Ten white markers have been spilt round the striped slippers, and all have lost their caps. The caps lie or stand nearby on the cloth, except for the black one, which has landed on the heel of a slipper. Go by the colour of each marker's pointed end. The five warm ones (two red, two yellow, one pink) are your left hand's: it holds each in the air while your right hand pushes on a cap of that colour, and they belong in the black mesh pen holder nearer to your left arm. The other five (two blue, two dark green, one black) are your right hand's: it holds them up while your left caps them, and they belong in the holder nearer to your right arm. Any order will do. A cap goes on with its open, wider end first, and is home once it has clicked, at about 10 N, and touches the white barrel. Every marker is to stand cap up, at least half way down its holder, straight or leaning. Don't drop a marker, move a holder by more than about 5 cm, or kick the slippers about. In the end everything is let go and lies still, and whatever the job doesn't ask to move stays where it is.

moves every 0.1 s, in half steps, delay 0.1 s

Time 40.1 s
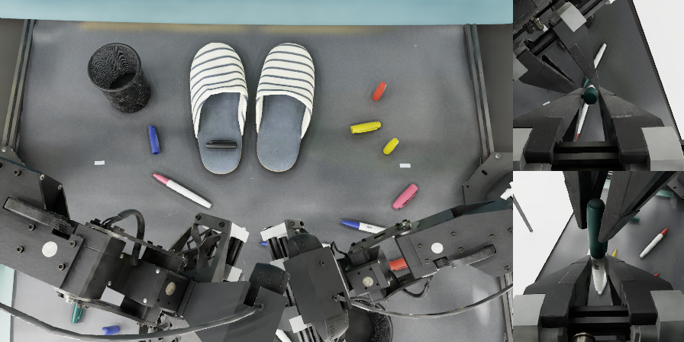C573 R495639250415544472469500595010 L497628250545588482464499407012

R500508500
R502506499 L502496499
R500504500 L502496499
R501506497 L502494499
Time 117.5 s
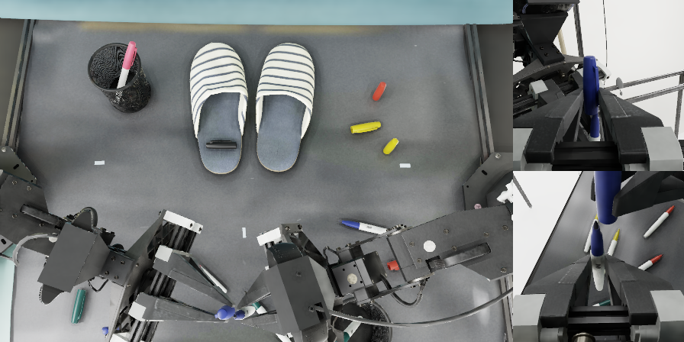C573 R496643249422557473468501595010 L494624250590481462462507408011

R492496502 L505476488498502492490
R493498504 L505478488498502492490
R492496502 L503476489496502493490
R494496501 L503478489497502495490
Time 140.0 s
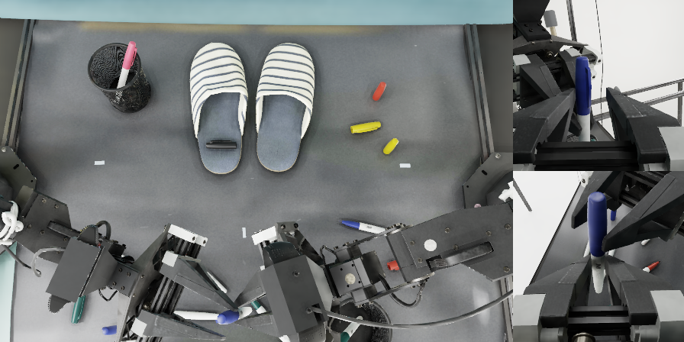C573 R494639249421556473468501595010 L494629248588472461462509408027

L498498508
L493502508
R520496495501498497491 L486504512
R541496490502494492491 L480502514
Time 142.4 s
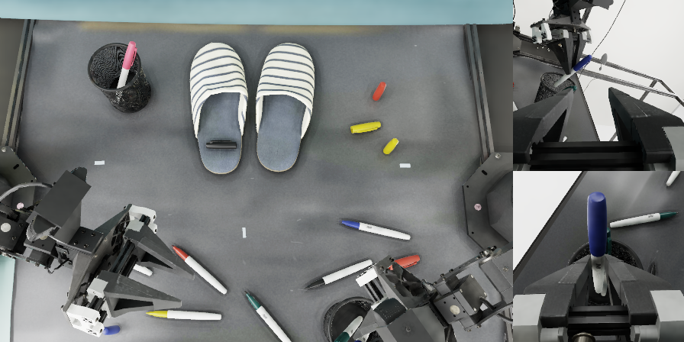C573 R535664239444574464447502585010 L481635257595500469473453416031

R505532504 L495514499493500511500
R506532503 L495516499493500511500
R506532503 L495516499493500511500
R505528504 L496514498494500510500
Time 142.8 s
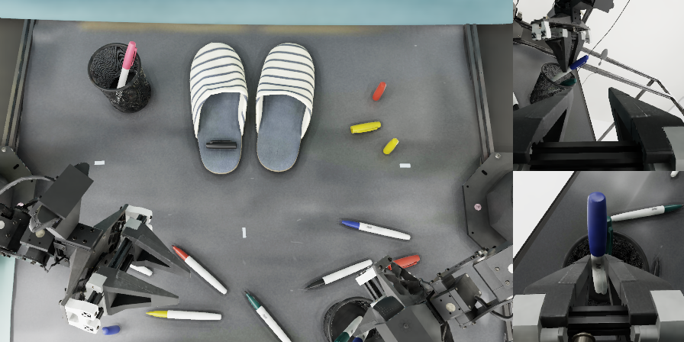C573 R536668240444574464447502585010 L480636258595503470476447419031

R505526504 L496514498494500510500
R505526504 L496514498494500510500
R505526504 L496514498494500510500
R505522504 L498514497495500507500
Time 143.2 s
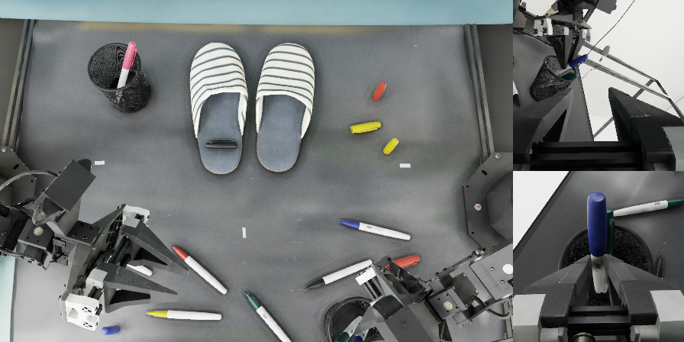C573 R536671240444574463447502585010 L479637259595507471480441421031

R502516503 L500512496
R504512502 L499510494
R502510503 L500508493
R501510502 L501508495
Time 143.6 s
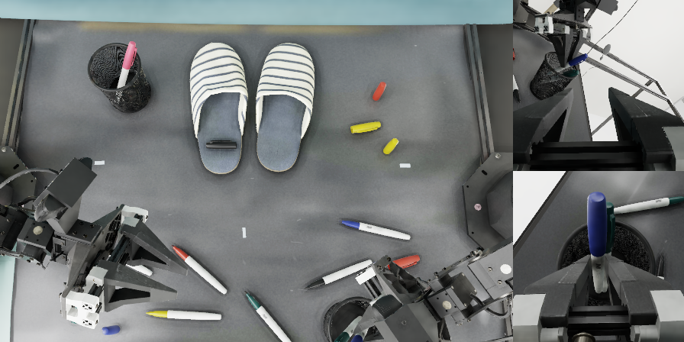C573 R536672240444574463447502585010 L479638259595508471482440422031

R502510503 L500506493
R502508503 L500508493
R501504502 L501506495
L502504499
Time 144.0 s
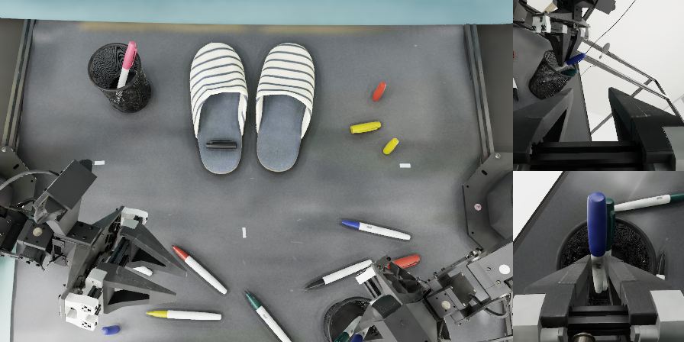C573 R537673240444575464447502585010 L479638258595508471481440422031

hold
hold
hold
hold
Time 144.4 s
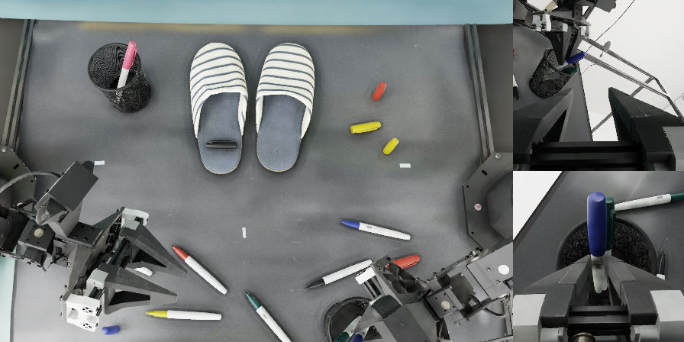C573 R537673240445575464447501585010 L479639258595509470481440422031

hold
R500500500500500500514
R500500500500500500512
R500500500500500500509
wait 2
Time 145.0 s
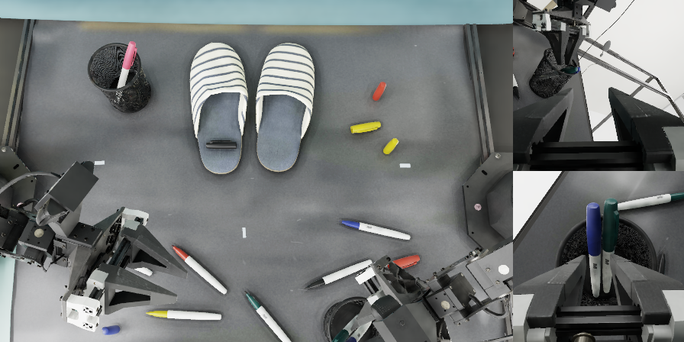C573 R537673240445575464447501585021 L479639258595509470481440422031

hold
R506490503 L499502503494500506500
R511478507 L498506504486498512500
R521460513 L497512511477494520500
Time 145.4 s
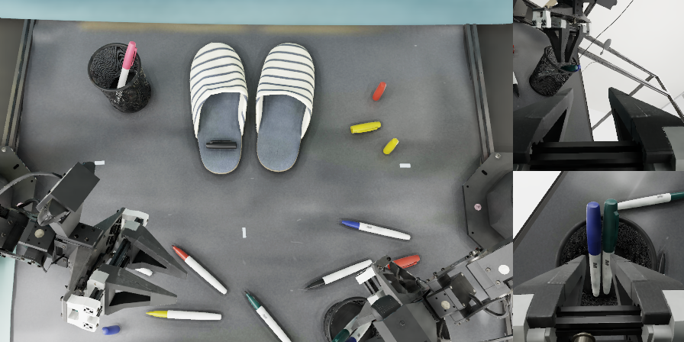C573 R537673241445575464447502585021 L479640258595511470483439423031

R529448518 L493514516473490525500
R532442528500502500500 L492516518469488527500
R535440537502504499500 L492518518468488528500
R533450550502510496500 L492518518468486528500
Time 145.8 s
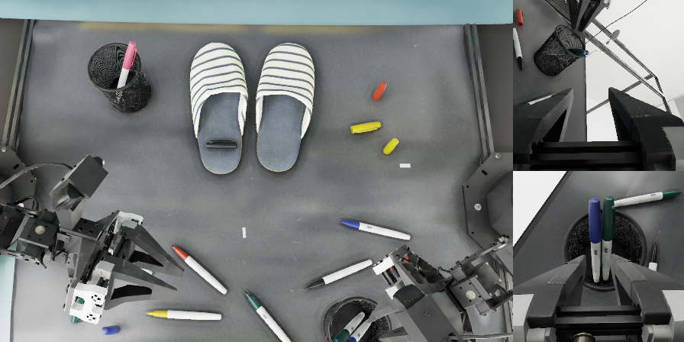C573 R542664244445575464447501585021 L477644259593522472497426433031

R532460563502514496500 L492520518468486528500
R526474573504520495508 L492520518469484527500
R523482577503522494508 L492520518469484527500
R521490580503526494507 L494520517469484527500
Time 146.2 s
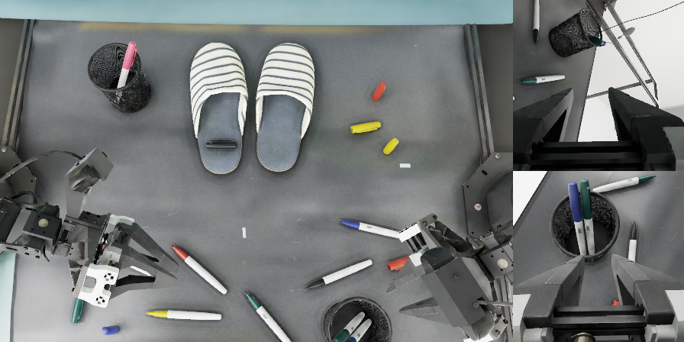C573 R547657256443577471455501589028 L475650262590535474518416450031

R519494581501528495500 L494522517468482528500
R518500582501528495500 L494520517469482527500
R517500581501530495500 L493522516469482527500
R517504581502532492500 L493520516469480527500
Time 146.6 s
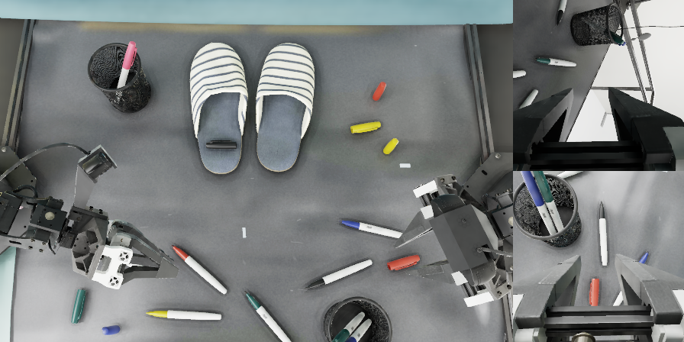C573 R550656268441578480469501595031 L474654264586545476536413466031

R516506579502534492500 L493522516470480529500
R517508581502536492500 L495524515470478529500
R515510582500536493500 L495524515470478529500
R515512582500538493500 L495526515470478529500
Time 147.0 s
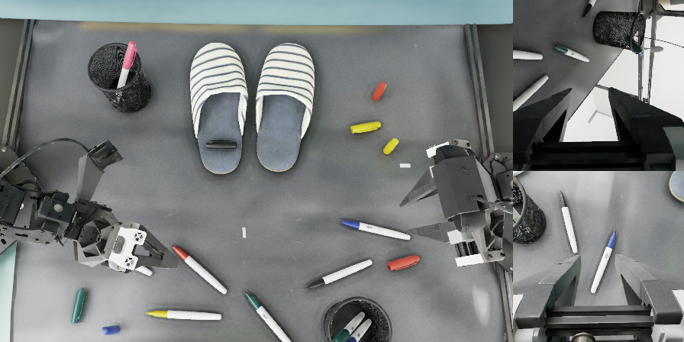C573 R552656282441580492488501599031 L472658267580555477554417486031

R515512582500538493500 L494528513470476529500
R516512579499538491500 L495530512471476530500
R514514580498538492500 L495532512471474530500
R514516580498538492500 L495532512474474531500
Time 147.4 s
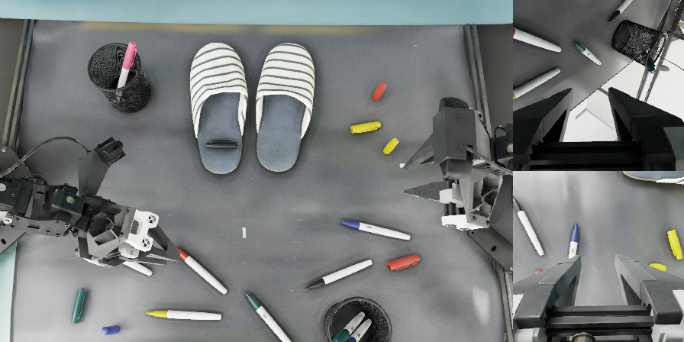C573 R555657296443582505511501599031 L471663268572565476568427508031

R513518578498538492500 L494532510474474531500
R512518576498538492500 L494530510476474530500
R512518576498538492500 L495532512476474530500
R511518579497536495500 L494532510476472530500
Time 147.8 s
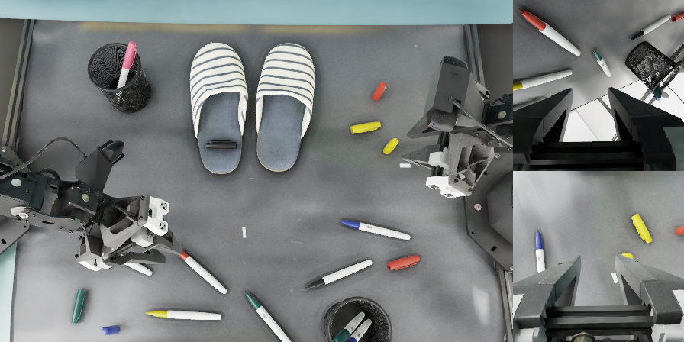C573 R557660309449584517533501594031 L470668270563574476577444529031

R507516579497534495500 L496532509476470530500
R505516580498534497500 L497532506477470532500
R504518579498532497500 L497532506478470534500
R503520577498528497500 L497530506479470531500
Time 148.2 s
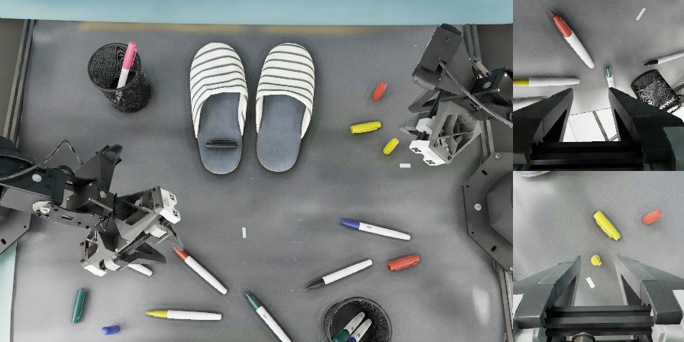C573 R560665324457587526553501585031 L470675271551582475579466551031

R503520572498526497500 L496530505482470529500
R501514553499518498500 L498522504487478521500
R499514542500514500500 L498518501488482519500
R496512537500512500500 L499516503488482519500
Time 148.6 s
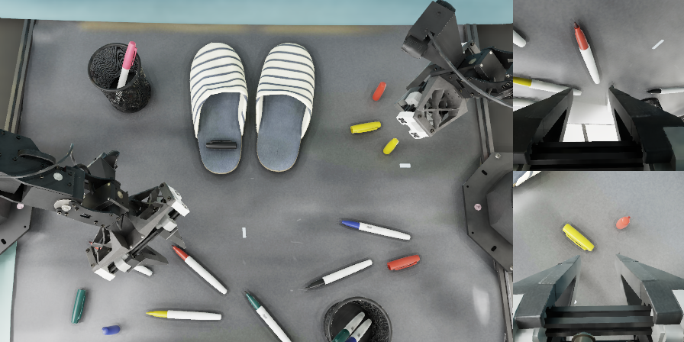C573 R561669333462588529563501578031 L469679272543586474576480562031

R498514533499510498500 L499514503488480519500
R498510529500508500500 L499512503490482515500
R497504523500506500500 L498508501493488511500
R497504518 L498508501494490510500
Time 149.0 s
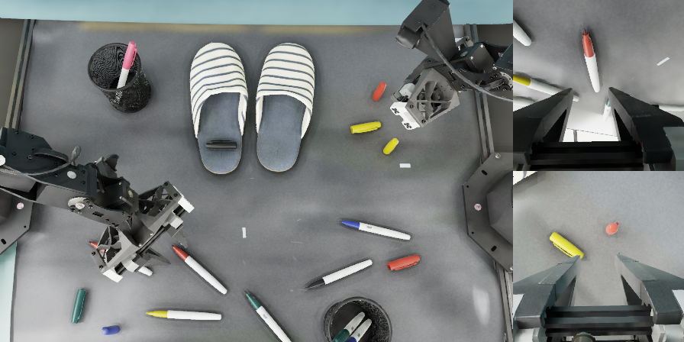C573 R561672337465589530567501575031 L469681272538589473571490569031

R495506515500504500500 L498506501494488510500
R497508515 L499506503494488510500
R497510515 L499506503493488511500
R496508514 L498506501493488511500
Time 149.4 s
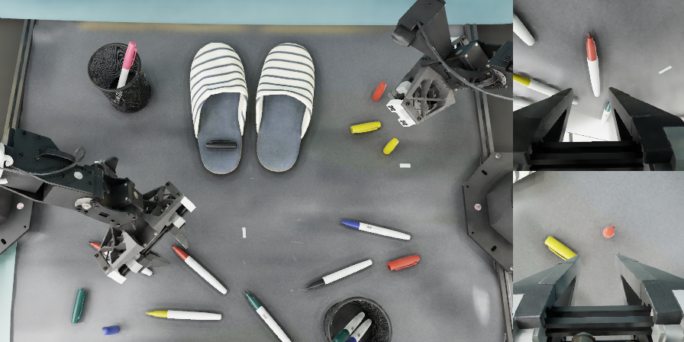C573 R561674339465589530567501574031 L469682272535590473569495572031

R497504511 L499504503495490507500
R499500505 L497502502496492505500
R500500504 L498500501497494502500
R500498504 L498500501
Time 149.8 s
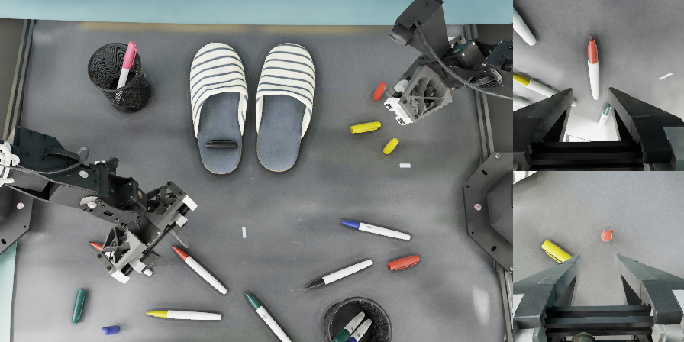C573 R561675340465589531568501574031 L470683272533590472567498574031

R500500504
L497502502
hold
R499496503
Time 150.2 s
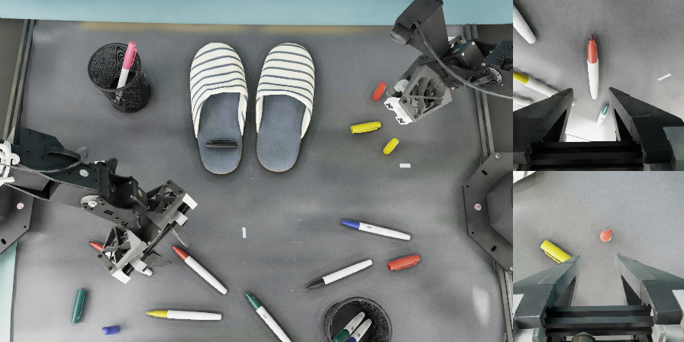C573 R561676340465589531568501573031 L470682272533590472565500576031

R499496503
R499496503
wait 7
R497524511500504500500 L506520494
R495540519 L514534492
R498542520499506498500 L512536493
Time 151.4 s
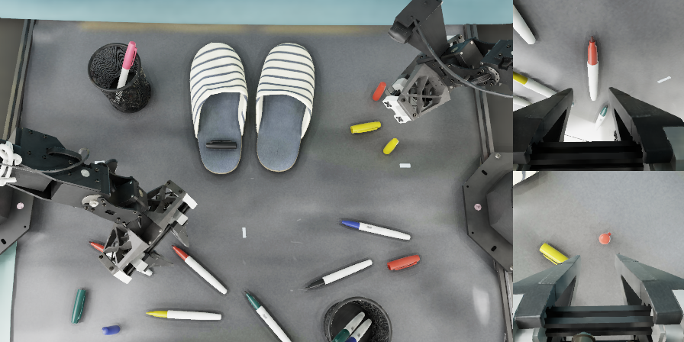C573 R560678342465588532569501572031 L470685272533590472564500577031

R499542514 L512532489
R498540508 L513528486
R497536506 L514524485
R498532504 L514518485
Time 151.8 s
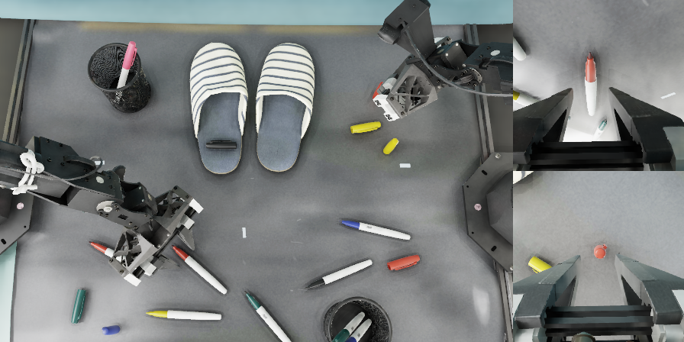C573 R559683344466589532570501572031 L471690271532591472564501577031

R501530502 L515514487501502497500
R503524501 L514510488
R500522500 L515508487
R500522500 L516508488
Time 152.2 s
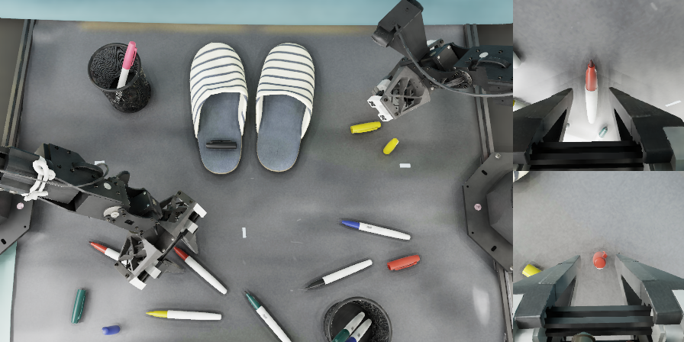C573 R558686346466588532570501571031 L472693270532591473563501578031

R499520503 L517510486
R500518500 L516506488
R500510500 L513502490
R502506499 L509500492
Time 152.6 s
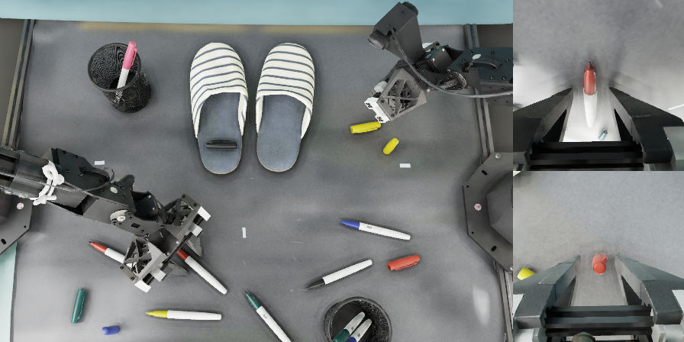C573 R557689346467589532570501571031 L474695269532590473563501578031

R502504499 L507498492
L507498492
L507498492
L506498494
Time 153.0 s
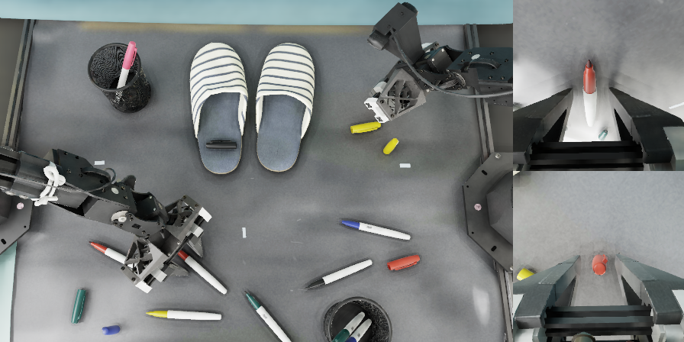C573 R557689346467589532570501571031 L474695269533590472563501577031

L505498497
L503498498
hold
hold
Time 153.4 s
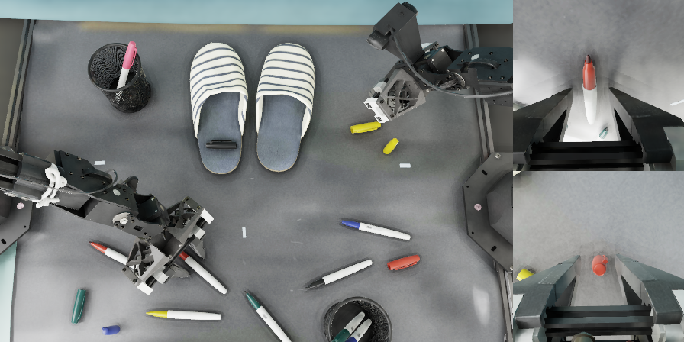C573 R557689346467589532570501571031 L475695268533590472564500577031

hold
R501502497500500500470 L500500500500500500469
R501502497500500500470 L500500500500500500469
R502502499500500500482 L498500501501500502482
R501502497500500500490 L500500500501500502491
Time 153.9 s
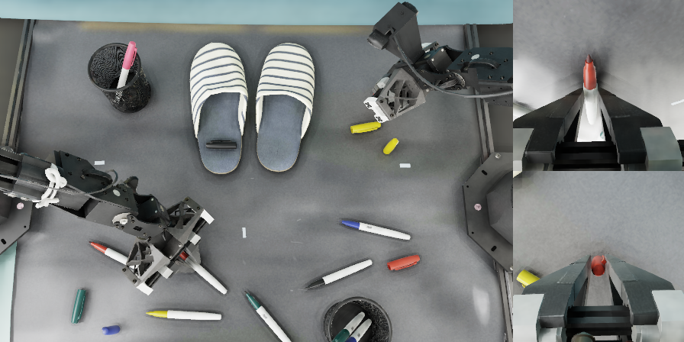C573 R557689346466589532570501571011 L475695268533590472565500576010

R503502498500500500490 L500500500500498500491
R501502497500500500490 L499500498498498501491
R501488497 L500494500
R502476496 L498490501497500502491
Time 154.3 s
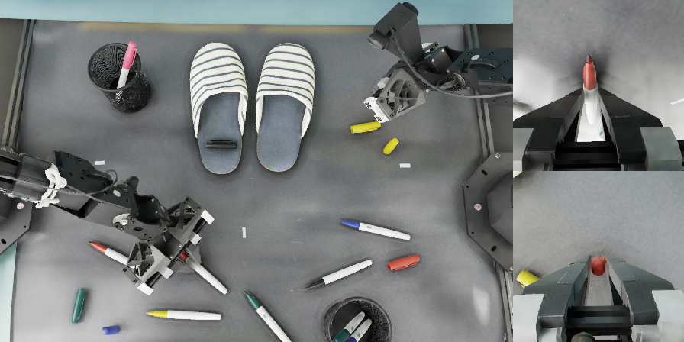C573 R557689346467589532571501571011 L475695268533590472564500577010

R498454492500498500490 L500480500500510496491
R491434492501496502490 L503468501503518489491
R483420487502492503490 L506460503508526482491
R476414482505488504490 L506456503513532479491
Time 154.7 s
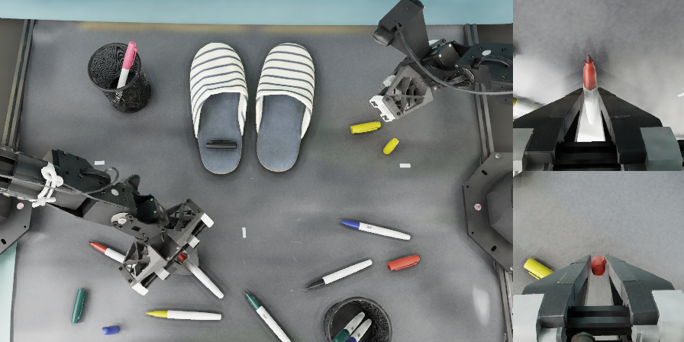C573 R559683344468590530570501571011 L474692267532590470570498571010

R472416472505486504490 L505456504515534478491
R470416469505484504490 L502458503517536477491
R469420462505482504490 L500460500517536477491
R467422459505482504490 L499460498517538477491
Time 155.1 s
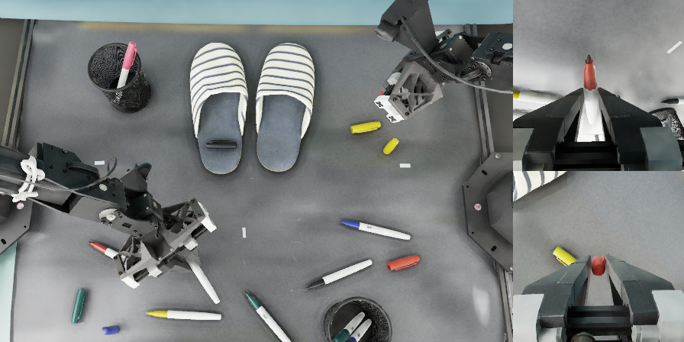C573 R555671339465589528564501577011 L476685267538588471582482554010

R465426456505480504490 L498462497518538476491
R464428454505478504490 L500462496518538476491
R462428450505478504490 L500462496519536477491
R463430448503476505490 L500462496519536477491
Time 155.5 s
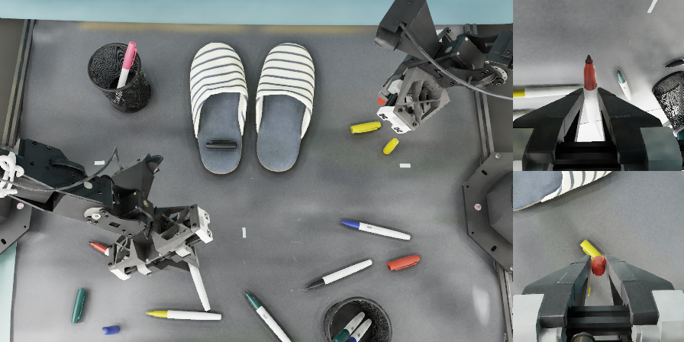C573 R550660330461589525553500585011 L477678266544585470589464528010

R462432446503476505490 L502460496520536475491
R462434446503476505490 L504462495521536476491
R461438441503474505490 L505462493523536475491
R461438441503474505490 L508462493523536475491
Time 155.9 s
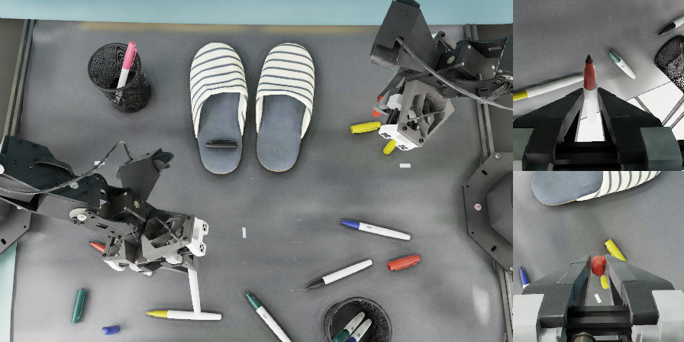C573 R545651320457588519540499592011 L477673265548582470587450503010

R460440440503474505490 L511458491523538473491
R460440440504474507490 L514456492523536473491
R459440438504474507490 L517454490523534473491
R459442438503476505490 L518454487523534473491
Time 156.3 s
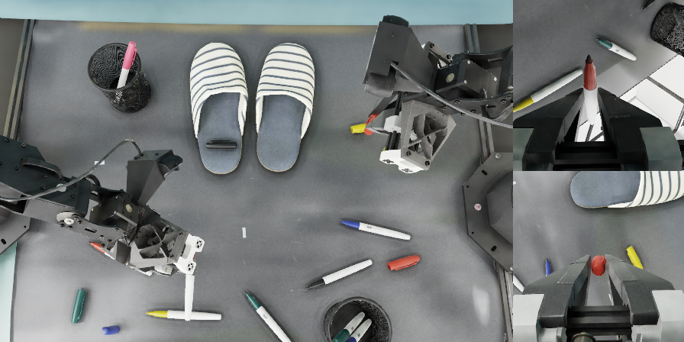C573 R540645311454588514527499596011 L478669264552580470579442480010

R461446437503476505490 L521452488524534470491
R458450436502476503490 L521452488524534470491
R457450434502476503490 L521452488524534470491
R457452434502476503490 L522452485525534472491
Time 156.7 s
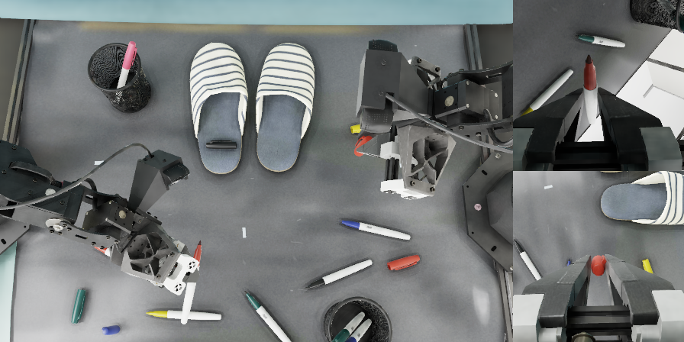C573 R534637300452587509513497599011 L480663262557577470563436456010

R459452433503478505490 L522452485527534471491
R458452432501478506490 L523452484527534471491
R458454432500478504490 L525452483526532469491
R456454433500478504490 L526452485527530471491
